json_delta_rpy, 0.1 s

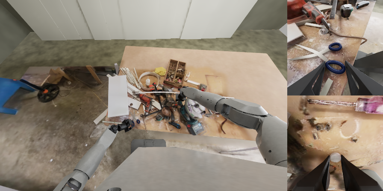R 562 -313 13, -1 1 -100, -13 -99 -1, 31. L 315 171 15, 31 -71 -63, -92 -40 0, 54. Base. Camera 163 58 949, 44 1 -90, 0 -100 -1

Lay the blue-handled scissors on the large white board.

{"right": {"position": {"x": 0.0, "y": 0.8, "z": 0.5}, "rotation": {"roll": -0.4, "pitch": -0.2, "yaw": 0.1}, "grip": 0.16}, "left": {"grip": 0.41}}
